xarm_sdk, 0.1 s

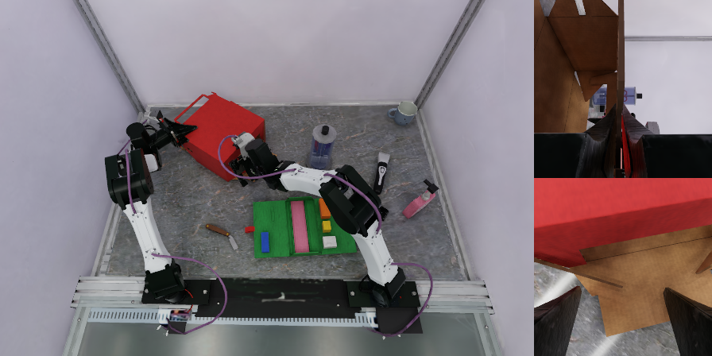R 413 104 54, 62 53 -58, 66 -75 3, 86. L 537 301 125, 67 -74 -1, 0 -1 100, 2. Camera -153 -5 970, 50 4 -87, 2 -100 -4
right.set_servo_cartesian([412.6, 103.8, 53.6, 177.1, -54.3, 43.9])
right.set_gripper_position(850)
left.set_servo_cartesian([536.9, 300.6, 124.9, 90.6, -0.4, 42.0])
left.set_gripper_position(24)

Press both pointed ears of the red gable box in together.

right.set_servo_cartesian([432.2, 94.9, 54.4, 175.4, -53.9, 40.9])
left.set_gripper_position(0)
